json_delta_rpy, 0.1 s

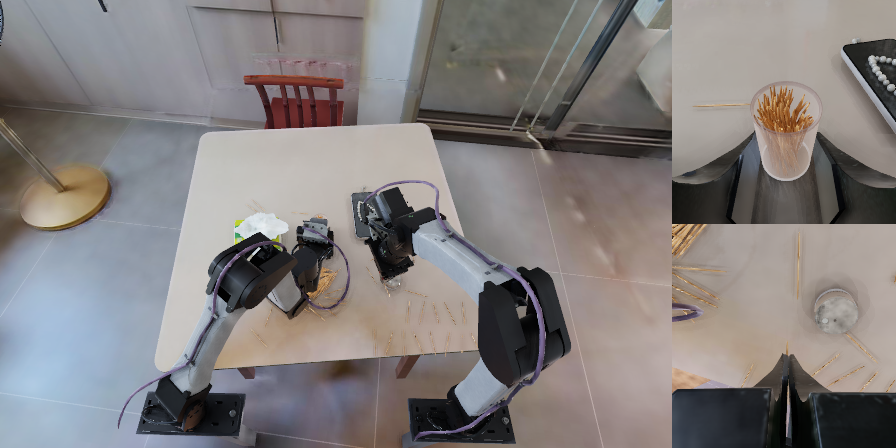R 288 -125 85, 21 21 -95, 42 -90 -11, 1. L 460 33 26, 99 -13 1, -13 -99 -1, 42. Camera -101 -18 869, 57 1 -82, 2 -100 1

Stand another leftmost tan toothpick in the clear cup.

{"right": {"position": {"x": 13.3, "y": 10.1, "z": 5.1}, "rotation": {"roll": 3.3, "pitch": -3.3, "yaw": 3.1}, "grip": 0.00}, "left": {"grip": 0.38}}
